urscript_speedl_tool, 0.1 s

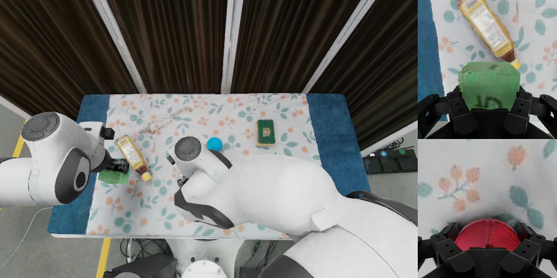R -72 849 204, -2 100 3, 72 -1 69, 85. L -324 699 186, 0 100 0, 100 0 -2, 59. Camera 864, -2 92 39, 100 3 0

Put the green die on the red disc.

speedl(in_tool([-0.034, -0.004, 0.003, 0.00, 0.00, 0.00]), a=5) # right
rq_move(0) # right
speedl(in_tool([0.000, 0.000, 0.000, 0.00, 0.00, 0.00]), a=5) # left
rq_move(199) # left
